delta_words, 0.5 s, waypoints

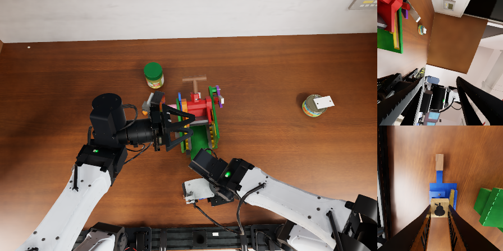R 65 746 75, -15 99 -2, -23 -1 97, 29. L -1 517 200, 98 12 16, 8 -97 23, 56. Camera 785, -1 93 36, 100 1 0

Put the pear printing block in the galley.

R right 1 down 7 tipaway 0 close 29 L right 0 tipaway 0 close 1
